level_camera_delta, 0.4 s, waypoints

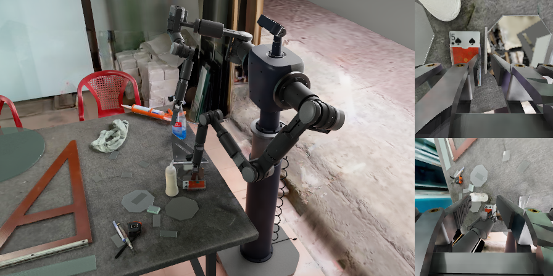R -163 994 1584, -25 86 -45, -2 46 89, 47. L -69 1262 1511, -16 99 -1, -3 0 100, 20. Camera 1302, 0 56 83, 100 0 0

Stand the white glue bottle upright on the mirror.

R501501498500500500502 L500472497500501500511
